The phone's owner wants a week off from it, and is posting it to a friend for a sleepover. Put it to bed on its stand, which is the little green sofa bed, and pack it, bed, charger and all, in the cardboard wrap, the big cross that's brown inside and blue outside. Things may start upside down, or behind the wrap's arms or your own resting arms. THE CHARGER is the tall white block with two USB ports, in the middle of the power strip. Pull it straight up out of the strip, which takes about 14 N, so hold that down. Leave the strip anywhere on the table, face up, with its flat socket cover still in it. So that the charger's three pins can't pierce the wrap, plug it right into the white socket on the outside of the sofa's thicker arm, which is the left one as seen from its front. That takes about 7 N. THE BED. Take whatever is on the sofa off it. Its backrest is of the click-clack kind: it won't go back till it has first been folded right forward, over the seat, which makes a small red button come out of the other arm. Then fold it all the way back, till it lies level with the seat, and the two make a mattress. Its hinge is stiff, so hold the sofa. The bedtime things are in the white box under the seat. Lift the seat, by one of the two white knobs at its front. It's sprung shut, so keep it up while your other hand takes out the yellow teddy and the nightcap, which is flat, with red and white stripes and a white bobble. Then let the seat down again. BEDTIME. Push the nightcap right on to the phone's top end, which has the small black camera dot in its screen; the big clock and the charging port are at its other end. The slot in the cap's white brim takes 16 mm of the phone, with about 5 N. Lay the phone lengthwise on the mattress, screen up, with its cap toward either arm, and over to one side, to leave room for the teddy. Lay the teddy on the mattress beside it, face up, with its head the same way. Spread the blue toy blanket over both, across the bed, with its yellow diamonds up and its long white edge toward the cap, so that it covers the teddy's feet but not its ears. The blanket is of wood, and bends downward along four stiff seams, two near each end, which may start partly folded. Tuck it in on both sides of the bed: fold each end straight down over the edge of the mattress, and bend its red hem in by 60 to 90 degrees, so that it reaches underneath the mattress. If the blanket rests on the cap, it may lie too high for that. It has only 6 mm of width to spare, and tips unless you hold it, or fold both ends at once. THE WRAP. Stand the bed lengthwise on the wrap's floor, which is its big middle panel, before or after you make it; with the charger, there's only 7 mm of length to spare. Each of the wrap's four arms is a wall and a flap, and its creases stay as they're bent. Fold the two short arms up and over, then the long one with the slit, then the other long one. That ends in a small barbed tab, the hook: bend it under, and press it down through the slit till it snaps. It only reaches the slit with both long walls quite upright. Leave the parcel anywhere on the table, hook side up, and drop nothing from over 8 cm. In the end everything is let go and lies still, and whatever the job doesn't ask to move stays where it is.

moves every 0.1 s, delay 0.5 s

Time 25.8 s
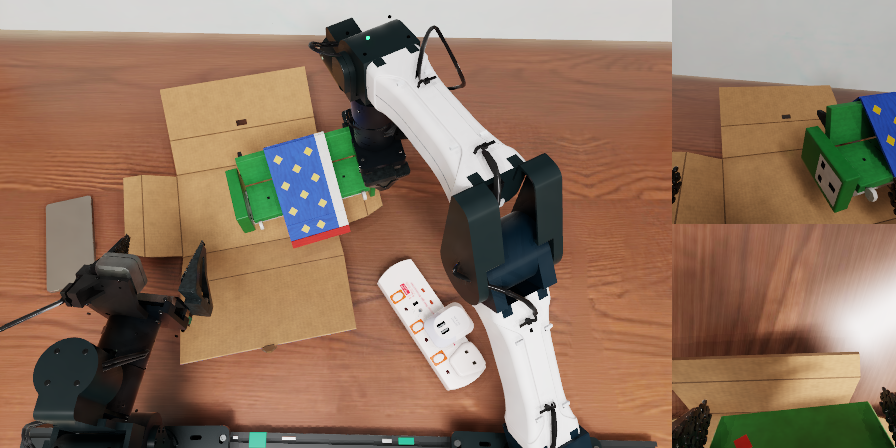C567 R518664346507600501524499403086 L449640303512512599599492489102

R475523498496504504490
R480523500497503504490
R483523501497502504490
R484524502497501504490
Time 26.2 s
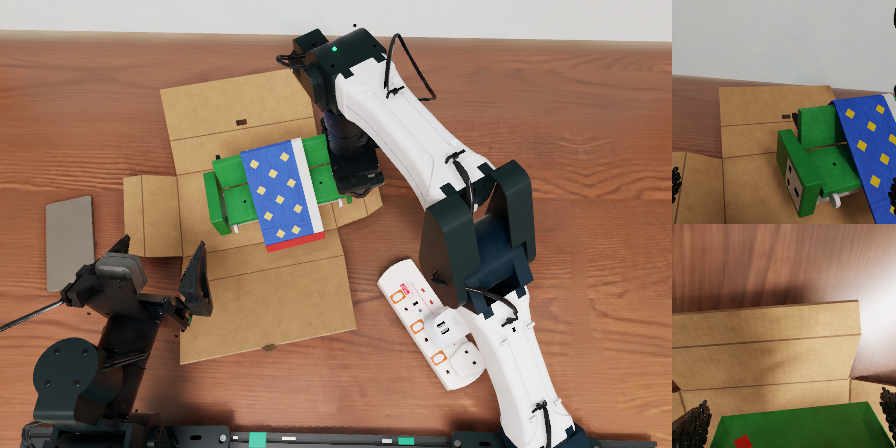C567 R510666343507600501519499402086 L449640303512512599599492489102

R484525503497501504490
R485526505498501504490
R486525506499500504490
R487522506499500504490
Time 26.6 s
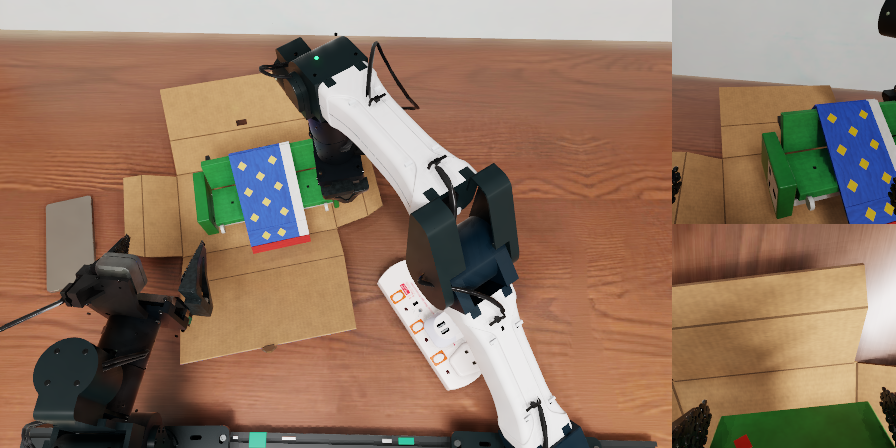C567 R506667343507600501516500401086 L449640303512512599599492489102

R490521502497500502490
R491521499496500502490
R491521500496500502490
R491519500496500502490
